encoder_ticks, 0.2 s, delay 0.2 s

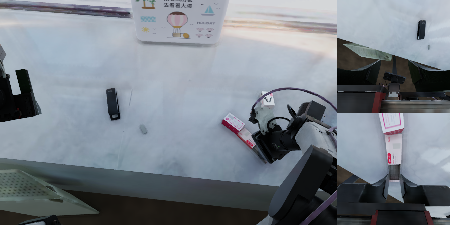R joints -27 107 66 -41 -21 -68, 320 -356 23, 27 27 -92, 68 -73 -1, 33. L joints 18 73 84 -67 0 0, 265 316 267, 52 17 -83, 30 -95 0, 86. Camera 35 -72 770, 47 5 -88, 11 -99 0
1743,3268,2799,1583,1807,1275,33,2251,2881,3005,1281,2047,2052,86

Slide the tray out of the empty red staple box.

1761,3296,2838,1561,1800,1249,31,2251,2881,3005,1281,2047,2052,87
